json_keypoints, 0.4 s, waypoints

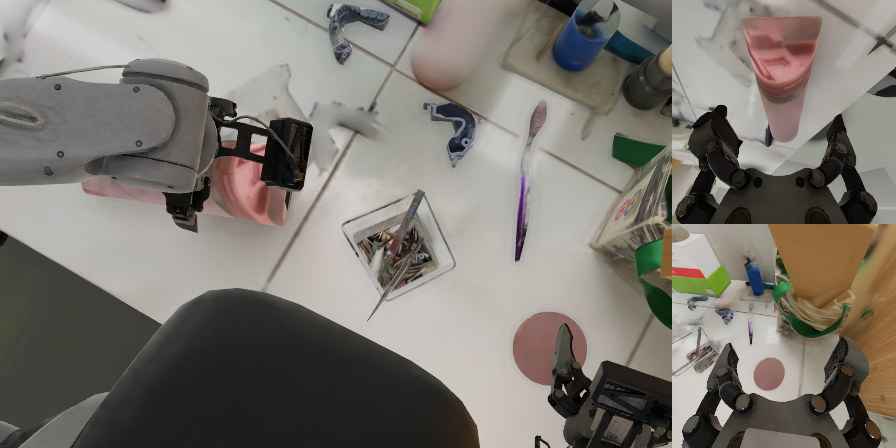R 348 -239 164, 94 15 -30, 16 -99 0, 121. L 309 232 107, 9 3 -100, -93 -35 -9, 119. Camera 168 -11 1183, 14 8 -99, 48 -88 0
{"right": {"points": [235.0, -256.9, 200.0, 337.2, -169.4, 164.5, 359.2, -308.3, 164.1]}, "left": {"points": [298.8, 227.9, 226.2, 244.5, 207.6, 100.4, 374.0, 255.5, 113.1]}}

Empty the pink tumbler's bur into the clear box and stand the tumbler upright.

{"left": {"points": [304.0, 229.9, 174.1, 248.1, 209.7, 48.7, 378.6, 257.3, 60.3]}}
